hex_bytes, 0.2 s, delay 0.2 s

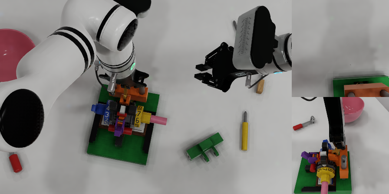R 106 866 323, -64 76 11, 18 0 98, 14. L -38 896 310, 4 100 8, 97 -2 -22, 6. Camera 1035, 0 95 30, 100 0 0

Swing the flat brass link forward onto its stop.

800800800800800800CCF7F380181F800800800FFF
